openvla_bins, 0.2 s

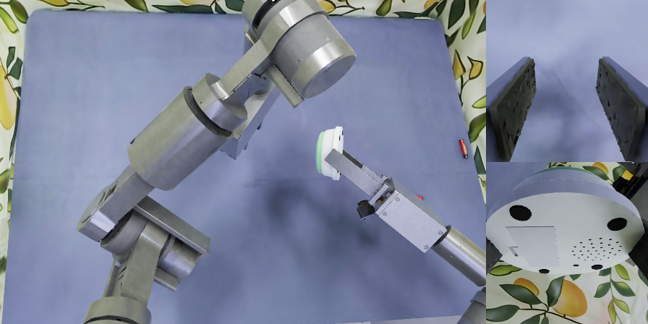R 157 -8 616, -75 -63 22, -34 7 -94, 78. L 9 -51 654, -6 31 95, 53 -80 29, 37. Camera 757, 10 -27 -96

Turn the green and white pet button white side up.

123 127 149 133 157 114 181 128 128 128 128 128 128 98
